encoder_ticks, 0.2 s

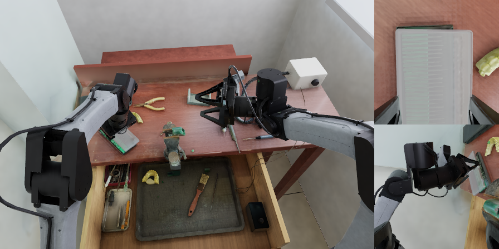R joints 15 107 66 24 -55 66, 430 -47 218, 30 94 -17, 11 -21 -97, 85. L joints -14 136 113 -56 -18 -51, 501 234 47, 26 26 -93, 63 -78 -4, 58. Camera -2 50 727, 59 -7 -81, -12 -99 0
2224,3270,2803,2319,1417,2801,85,1884,3592,3331,1414,1841,1467,58

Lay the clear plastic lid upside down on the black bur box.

2224,3270,2803,2319,1417,2801,86,1889,3597,3334,1413,1837,1469,48
